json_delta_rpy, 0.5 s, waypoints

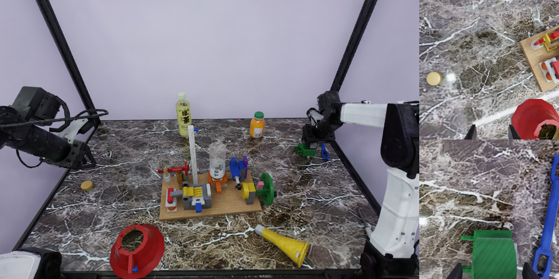R 490 -408 76, 49 -1 -87, -2 -100 1, 55. L 238 333 223, 42 -21 -88, -30 -95 9, 30. Camera -171 -6 653, 76 1 -65, 0 -100 -1

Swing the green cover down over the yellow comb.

{"right": {"position": {"x": 11.5, "y": -1.3, "z": -8.5}, "rotation": {"roll": -0.3, "pitch": -1.0, "yaw": 0.1}, "grip": 0.58}, "left": {"grip": 0.32}}
